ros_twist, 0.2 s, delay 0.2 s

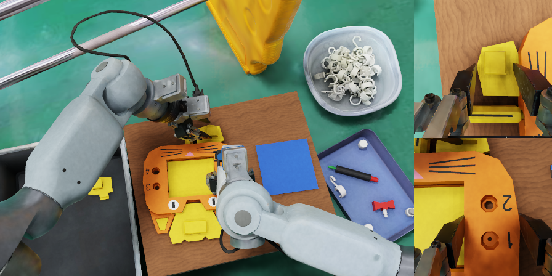R 400 -49 170, 47 -5 -88, -11 -99 0, 55. L 507 -26 183, -6 -54 -84, -99 13 -1, 38. Camera 114 61 1193, 35 -8 -94, -21 -98 0

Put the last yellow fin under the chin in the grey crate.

right_twist: {linear: {x: 0.000, y: 0.000, z: 0.000}, angular: {x: 0.00, y: 0.00, z: 0.00}}
right_gripper: {position: 0.040}
left_twist: {linear: {x: 0.000, y: -0.001, z: -0.004}, angular: {x: 0.00, y: 0.05, z: -0.02}}
left_gripper: {position: 0.008}
